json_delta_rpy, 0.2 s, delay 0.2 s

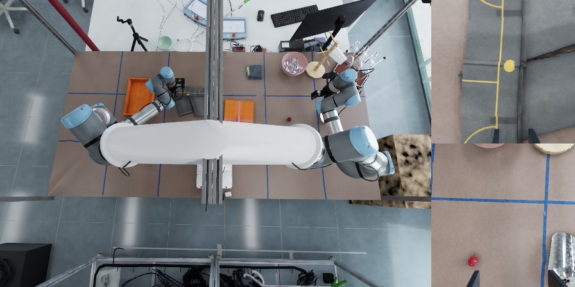R 465 -706 227, 2 9 -100, 5 -99 -9, 87. L 584 310 47, 0 0 -100, -100 -6 0, 40. Camera -175 -30 1576, 23 1 -97, 1 -100 -1

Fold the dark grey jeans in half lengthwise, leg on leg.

{"left": {"position": {"x": 0.1, "y": 0.0, "z": -1.7}, "grip": 0.45}}
